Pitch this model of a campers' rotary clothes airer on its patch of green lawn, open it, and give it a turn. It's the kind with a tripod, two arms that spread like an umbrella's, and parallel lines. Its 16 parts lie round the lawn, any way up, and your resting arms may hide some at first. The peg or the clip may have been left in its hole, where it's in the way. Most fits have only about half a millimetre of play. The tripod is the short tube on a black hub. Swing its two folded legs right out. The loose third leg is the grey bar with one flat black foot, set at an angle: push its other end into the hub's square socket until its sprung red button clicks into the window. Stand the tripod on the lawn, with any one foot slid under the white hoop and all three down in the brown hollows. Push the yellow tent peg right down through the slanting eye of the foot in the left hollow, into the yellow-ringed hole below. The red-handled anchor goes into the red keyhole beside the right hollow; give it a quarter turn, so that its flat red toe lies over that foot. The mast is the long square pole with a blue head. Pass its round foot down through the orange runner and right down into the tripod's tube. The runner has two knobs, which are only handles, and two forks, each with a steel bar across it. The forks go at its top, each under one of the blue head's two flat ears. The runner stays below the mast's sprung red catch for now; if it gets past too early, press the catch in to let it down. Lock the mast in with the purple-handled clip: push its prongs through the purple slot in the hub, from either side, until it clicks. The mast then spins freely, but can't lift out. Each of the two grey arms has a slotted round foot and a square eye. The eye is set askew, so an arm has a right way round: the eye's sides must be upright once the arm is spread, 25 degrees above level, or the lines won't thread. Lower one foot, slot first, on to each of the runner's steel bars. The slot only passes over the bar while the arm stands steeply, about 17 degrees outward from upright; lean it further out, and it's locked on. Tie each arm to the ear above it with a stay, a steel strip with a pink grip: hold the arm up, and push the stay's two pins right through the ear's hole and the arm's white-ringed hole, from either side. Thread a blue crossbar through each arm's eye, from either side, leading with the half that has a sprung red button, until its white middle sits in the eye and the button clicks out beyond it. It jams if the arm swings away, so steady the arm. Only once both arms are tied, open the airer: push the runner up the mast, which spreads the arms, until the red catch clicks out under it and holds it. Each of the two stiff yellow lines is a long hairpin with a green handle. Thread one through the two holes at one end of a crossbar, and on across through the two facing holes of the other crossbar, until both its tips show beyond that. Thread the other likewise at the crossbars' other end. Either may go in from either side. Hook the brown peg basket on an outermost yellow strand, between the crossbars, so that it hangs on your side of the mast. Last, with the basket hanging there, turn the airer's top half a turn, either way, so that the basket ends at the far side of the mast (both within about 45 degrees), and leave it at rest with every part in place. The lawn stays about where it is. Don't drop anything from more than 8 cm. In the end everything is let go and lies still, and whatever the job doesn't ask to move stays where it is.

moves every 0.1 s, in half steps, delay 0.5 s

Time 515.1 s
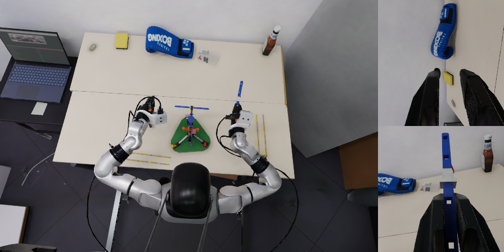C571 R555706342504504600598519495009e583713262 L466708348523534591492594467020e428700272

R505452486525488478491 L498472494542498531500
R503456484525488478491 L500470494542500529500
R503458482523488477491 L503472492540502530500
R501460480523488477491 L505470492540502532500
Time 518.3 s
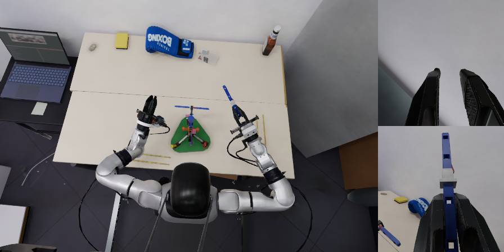C571 R544681326446470579583463542010e587701248 L470691342539452579435546560020e427706271

R495520480506492466491 L520524471532520528500
R497526482506492466491 L522528469532522526500
R497532482506494466491 L522536469530524526500
R497538482506492466491 L524538466530524526500
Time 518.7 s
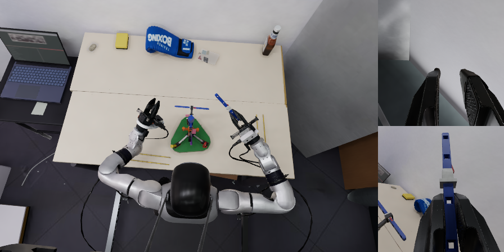C571 R540680321434474570570446546010e587701245 L474692337554444562437521574020e428709273

R499546482504492466491 L524544466528524526500
R499552482502492464491 L524546464526526526500
R503562484502494464491 L524550464526526526500
R505568484502494464491 L524550464526526526500
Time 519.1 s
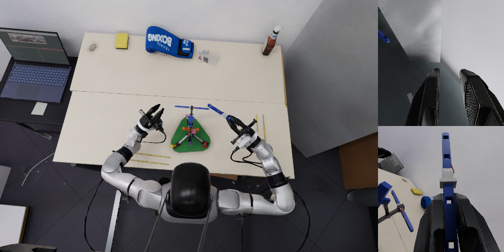C571 R538684316425483564556432548010e587703244 L478697332571443542447496585020e430713274

R507578484502494464491 L528548462526528524500
R509586483500494464491 L530548462526528526500
R507588486498494466491 L532544464524526525500
R505582490496496470491 L530538468521522521500
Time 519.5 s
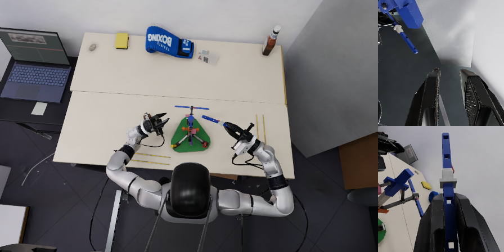C571 R536691311418495558539422549010e587705242 L484706325585451519465475590020e434718277

R505572492494498474491 L528534472517518517500
R504558496495500478491 L527524478513514513500
R502546498495500482491 L523516485511510509500
R500538498495500486491 L521510487506508506500
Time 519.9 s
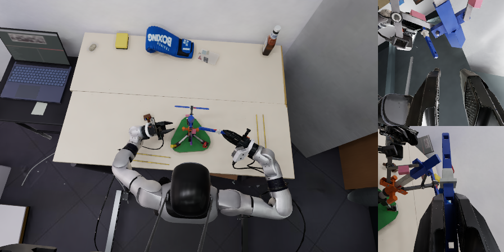C571 R536703307416509553521415548010e586708240 L489716318593464497487457589020e437721280

R500532498495500490491 L517506491504506504500
R500528500496502492491 L515504491504506504500
R502526500496502492491 L515502491504506502500
R502526500495502490491 L516502493504504502500
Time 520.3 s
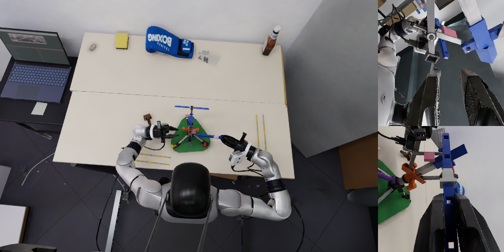C571 R535711306416519551510413548010e586710239 L494721313595474485500448585020e440723282

R502526500495502490491 L514500493504504502500
R504524502496502492491 L512498495
R506520502494502494491 L508496498
R508516503494504496491 L504494498
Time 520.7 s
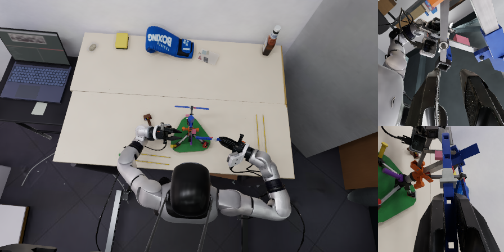C571 R534714305416522550506413548010e586710239 L497723311596478480505446584020e441723283

R508514503496504496491 L502492500
R508514503496504496491 L502492500
R508514503494504496491 L502492500
R508514503494504496491 L502492500
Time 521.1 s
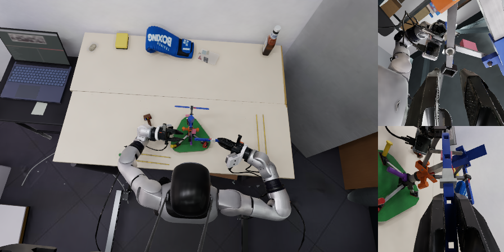C571 R533716304416524549503413548010e586710239 L499724310596480479507444583020e442723283

R508514503494504496491 L502492500
R508512503494504496491 L502492500
R508512503494504496491 L502492500
R508512503494504496491 L500494500
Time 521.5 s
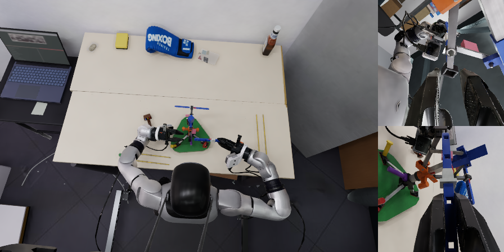C571 R533716305416524549503412548010e586710239 L499724310596480479507444583020e442723283

R508512503496502496491 L500496502
R508512502496502496491
R508512502496502496491
R510514503494504496491
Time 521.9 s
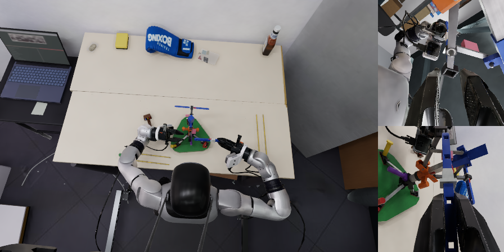C571 R533716305416524549503412548010e586710239 L499724310595480478507444583020e442723283

R510514505494504496491
R510514505494504496491
R510514505494504496491
R510512503494504496491
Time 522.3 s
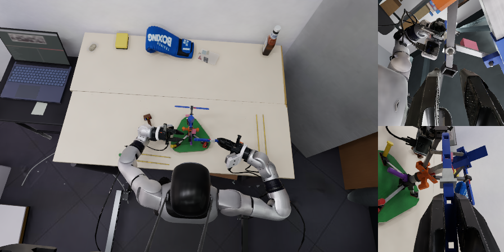C571 R533716304416524549503412548010e586710239 L499723310595479478507444583020e442723283

R510512503496504496491
R508508503
R508506503
R508506503
R508506503
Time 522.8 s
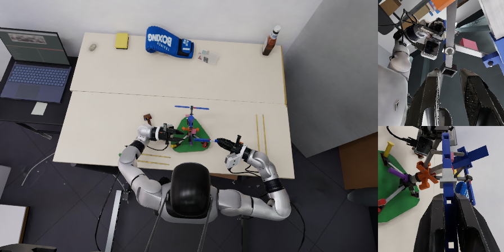C571 R533717304416525549502413549010e586710239 L499723310595479478506444583020e442723283

R508506503 L512496497
R506506504 L522494495
R506506504 L527496490
R506506504 L521498491
R508506503 L518498493
R508506503 L518496493e503482512
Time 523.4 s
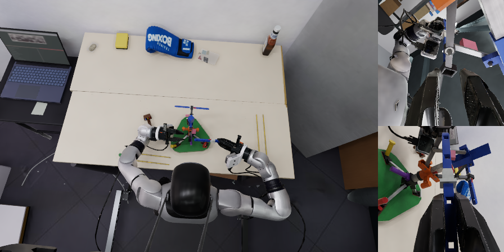C571 R533717304416525549503413549010e586710239 L499723311595478479506444583020e442723284

R508506503 L516496493e503478514
R508506503 L516498493
R508508503 L512502495
R504506502 L508502496498500500480
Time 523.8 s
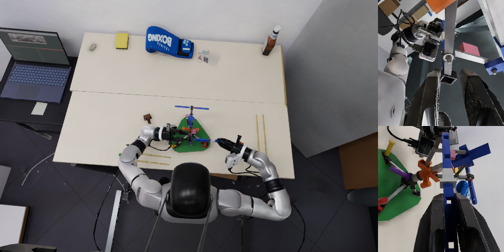C571 R533717304416525549503413549010e586710239 L503722310595479479506444583020e442721285

R504506502 L504500496500500500480
R504506502 L502500496500502500492
R504506502 L500500498500502500494
R504506502 L500500498500500500494
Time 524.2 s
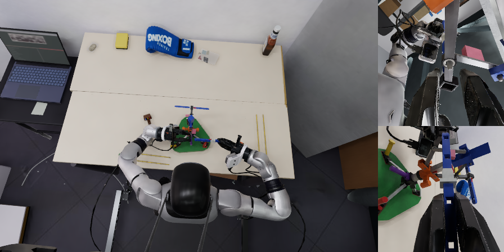C571 R534717305417525549503413549010e586710239 L506721309595479479506444583020e443719286

R504506504 L500498500500500500494
R504504502
R504506502
R504506502
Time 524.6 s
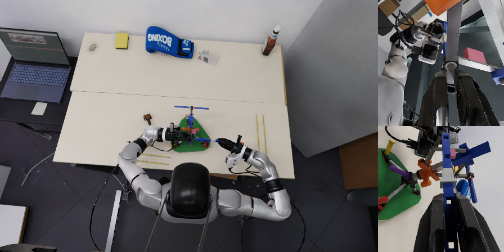C571 R534717305417525549503413549010e586710239 L507722309595479478507445583007e443719286

R504504502
R504504502
R504504502
R504506502
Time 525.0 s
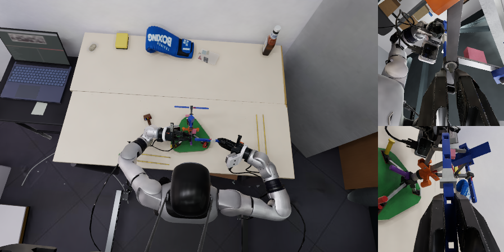C571 R534717305417525549503413549010e586710239 L507722309595479479506445583007e443719286

R504506502
R504504502
R504504502
R504504502
R502504502
R502504502
R502504502
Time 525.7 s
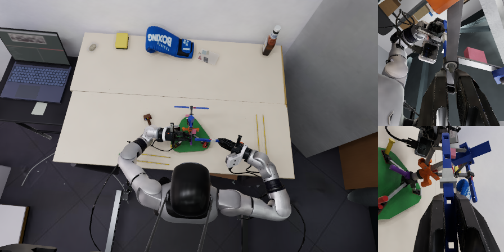C571 R534717305417525549503413549010e586710239 L507721309595479478507445583007e443719286

R498504504
R492502504498498496491
R486502507498496494491
R486502505
R492504502
R498504500
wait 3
